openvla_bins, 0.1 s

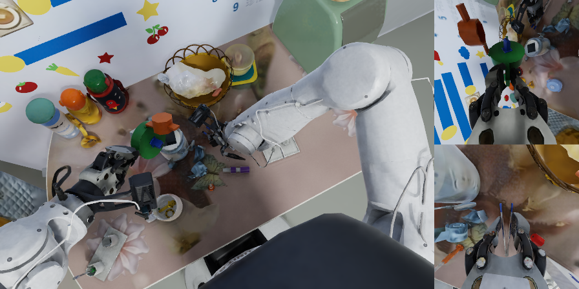R -15 -37 912, -43 -4 90, 58 -77 25, 21. L -188 19 556, 34 -58 74, 1 79 62, 8. Camera 914, 0 -26 -97

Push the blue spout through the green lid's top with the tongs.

128 129 131 128 128 128 40 128 128 128 128 128 128 0
